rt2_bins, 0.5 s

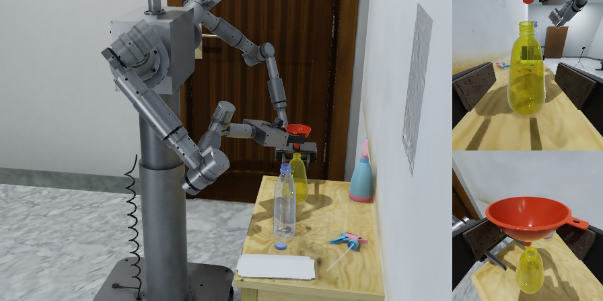R 466 59 232, 76 60 -24, 62 -79 0, 76. L 475 120 102, 9 -100 0, -100 -9 0, 77. Base. Camera 584 -1804 931, -17 91 -38, 98 18 0

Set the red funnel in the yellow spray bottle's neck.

0 129 126 125 128 128 128 12 128 128 128 128 128 128 0 128 128 128
